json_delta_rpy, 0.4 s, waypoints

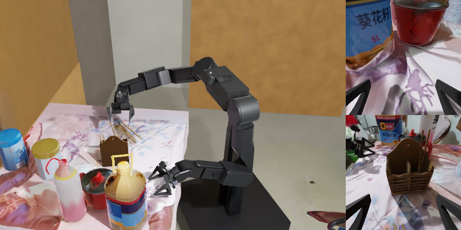R 617 -193 175, 30 89 -35, 95 -32 -1, 98. L 558 224 63, 93 -2 -38, -2 -100 1, 99. Base. Camera 859 1370 1270, -27 -78 -56, -95 33 0

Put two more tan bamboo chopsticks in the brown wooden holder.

{"right": {"position": {"x": -37.3, "y": -28.7, "z": -24.1}, "rotation": {"roll": -22.7, "pitch": 7.1, "yaw": 10.6}, "grip": 0.99}, "left": {"position": {"x": 0.3, "y": -0.1, "z": 0.1}, "rotation": {"roll": -0.1, "pitch": 0.0, "yaw": 0.0}}}
